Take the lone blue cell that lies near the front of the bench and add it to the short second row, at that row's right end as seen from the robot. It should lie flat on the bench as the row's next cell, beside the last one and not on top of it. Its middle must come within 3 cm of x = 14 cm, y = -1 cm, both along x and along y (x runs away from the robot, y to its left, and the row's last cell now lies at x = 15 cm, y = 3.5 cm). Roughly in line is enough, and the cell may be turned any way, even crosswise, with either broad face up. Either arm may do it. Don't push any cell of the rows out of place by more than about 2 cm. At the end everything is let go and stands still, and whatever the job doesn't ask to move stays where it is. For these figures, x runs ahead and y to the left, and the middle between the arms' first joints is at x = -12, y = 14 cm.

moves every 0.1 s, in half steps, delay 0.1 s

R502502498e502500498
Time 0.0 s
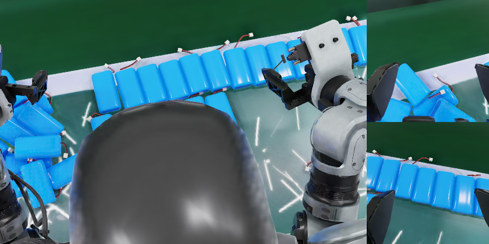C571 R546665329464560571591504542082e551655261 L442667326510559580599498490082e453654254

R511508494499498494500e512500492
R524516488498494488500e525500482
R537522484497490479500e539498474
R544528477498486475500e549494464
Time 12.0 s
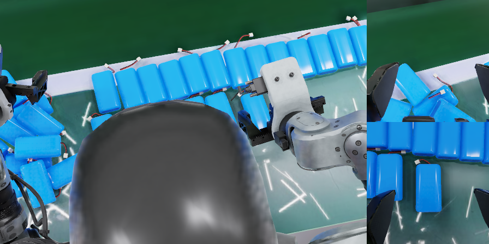C571 R538674314483580558596499529081e575643260 L442667326510559580599498490082e453654254

R496498499
hold
R496498499
R496498499
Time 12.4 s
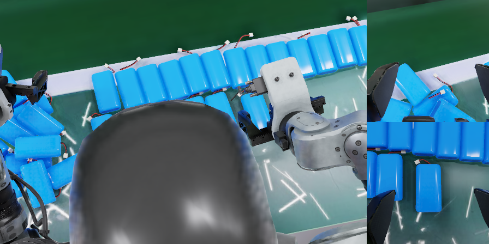C571 R538674314483580558596499529081e575643260 L442667326510559580599498490082e453654254

hold
hold
hold
hold
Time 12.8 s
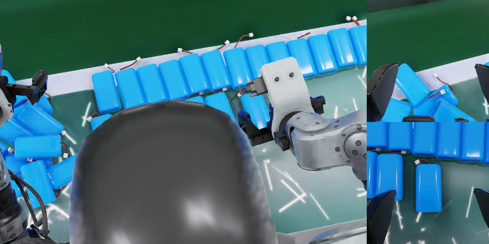C571 R538674313483580558596499529081e575643260 L442667326510559580599498490082e453654254

hold
hold
hold
hold
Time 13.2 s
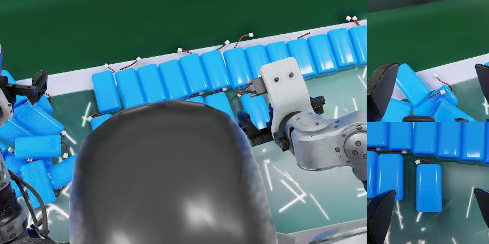C571 R538674313483580558596499529081e575643260 L442667326510559580599498490082e453654254

done
